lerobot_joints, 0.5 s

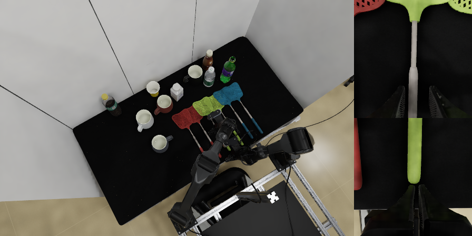R joints 72 100 -33 -37 27 104, 134 -95 17, 28 1 -96, 0 -100 -1, 4. L joints -60 137 -106 17 55 -69, 293 -99 14, 23 -2 -97, 1 -100 2, 26. Camera 85 254 1362, 26 -13 -96, -49 -87 -1
{"right_j1.pos": 72.2, "right_j2.pos": 99.7, "right_j3.pos": -32.6, "right_j4.pos": -36.7, "right_j5.pos": 27.3, "right_j6.pos": 103.9, "right_grip.pos": 4, "left_j1.pos": -60.4, "left_j2.pos": 137.1, "left_j3.pos": -105.7, "left_j4.pos": 17.0, "left_j5.pos": 55.4, "left_j6.pos": -68.6, "left_grip.pos": 26}

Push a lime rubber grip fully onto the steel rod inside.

{"right_j1.pos": 73.2, "right_j2.pos": 99.2, "right_j3.pos": -32.2, "right_j4.pos": -36.1, "right_j5.pos": 28.1, "right_j6.pos": 104.0, "right_grip.pos": 4, "left_j1.pos": -59.7, "left_j2.pos": 136.9, "left_j3.pos": -105.6, "left_j4.pos": 18.4, "left_j5.pos": 55.4, "left_j6.pos": -68.6, "left_grip.pos": 27}
